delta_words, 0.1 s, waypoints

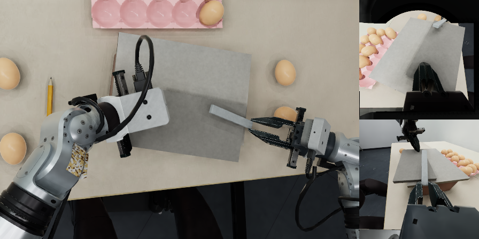R 330 613 -8, -90 34 26, 29 2 96, 14. L 146 608 26, 77 60 22, 26 2 -96, 0. Camera 699, 30 95 1, 95 -30 0

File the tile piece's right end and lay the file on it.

R left 6 down 5 near 16 tipnear 2 ccw 2 close 14 L left 1 down 11 near 5 tipnear 2 tipleft 1
